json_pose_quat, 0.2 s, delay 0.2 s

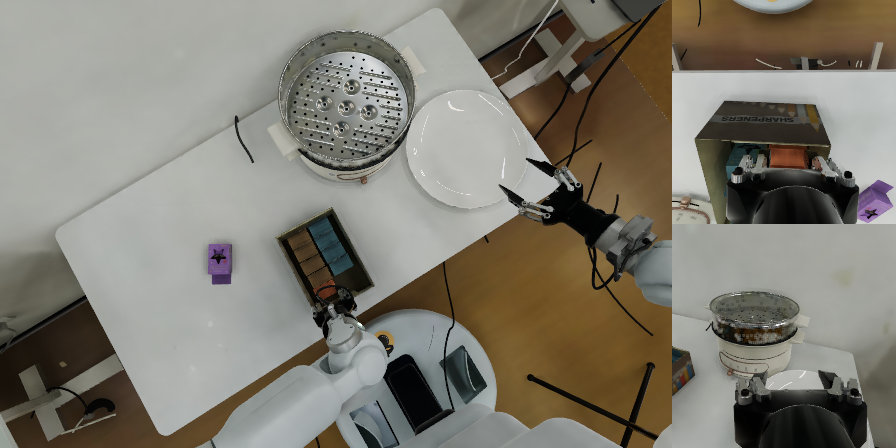R 400 -362 268, 88 15 -45, 23 -97 12, 71. L 394 80 71, 41 -3 -91, 5 100 -1, 45. Camera 406 39 1059, 11 -6 -99, -52 -86 -1
{"right": {"position": [0.400, -0.362, 0.268], "rotation": [0.011, -0.843, -0.128, -0.522], "gripper": 0.071}, "left": {"position": [0.394, 0.080, 0.071], "rotation": [0.210, 0.021, 0.977, -0.010], "gripper": 0.045}}

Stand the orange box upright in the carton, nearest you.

{"right": {"gripper": 0.072}, "left": {"position": [0.395, 0.080, 0.082], "rotation": [0.211, 0.020, 0.977, -0.011], "gripper": 0.060}}
